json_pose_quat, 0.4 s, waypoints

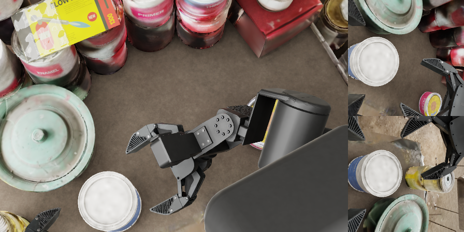R 261 110 146, 0 75 -66, 100 1 0, 108. L 226 210 146, 47 -58 -66, -78 -63 0, 108. Camera 105 100 1107, 24 -10 -96, -40 -92 0
{"right": {"position": [0.261, 0.110, 0.146], "rotation": [0.290, -0.643, -0.647, -0.290], "gripper": 0.108}, "left": {"position": [0.226, 0.210, 0.146], "rotation": [0.178, 0.822, -0.394, 0.371], "gripper": 0.108}}

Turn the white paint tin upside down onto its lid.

{"right": {"position": [0.259, 0.119, 0.141], "rotation": [0.301, -0.613, -0.678, -0.273]}, "left": {"position": [0.224, 0.207, 0.140], "rotation": [0.186, 0.814, -0.416, 0.361]}}
